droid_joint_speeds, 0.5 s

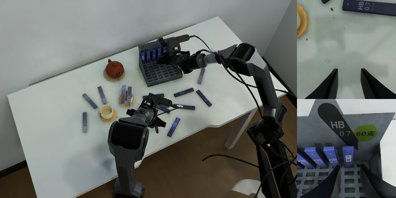R joints 38 124 -77 84 -29 -65, 525 -138 87, 80 -10 -60, -13 -99 -1, 28. L joints -31 97 -43 18 21 -14, 268 108 55, 34 -14 -93, -70 -70 -15, 31. Camera -250 365 1123, 48 -25 -84, -46 -89 0

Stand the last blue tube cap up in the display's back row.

[-0.08, -0.24, 0.35, -0.20, 0.51, 0.61, 0.68, 0.33, -0.13, 0.18, 0.39, -0.23, -0.22, 0.69]
